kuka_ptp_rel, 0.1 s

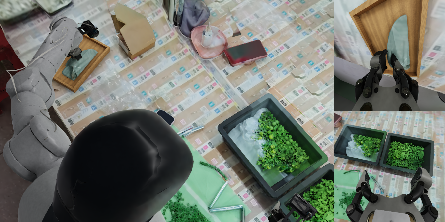R joints -89 -78 94 -127 -77 -3 65, 454 -259 239, 81 8 -58, 12 -99 3, 121. L joints 61 -36 -77 -37 57 -27 -52, 320 735 54, 10 26 -96, 4 -96 -26, 8. Camera 13 -204 1451, 28 33 -90, 77 -64 0

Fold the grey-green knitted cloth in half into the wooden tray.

L: PTP_REL {A1 -0.47, A2 -0.21, A3 0.33, A4 0.94, A5 0.38, A6 -0.21, A7 0.62}
L: GRIP(0.0)
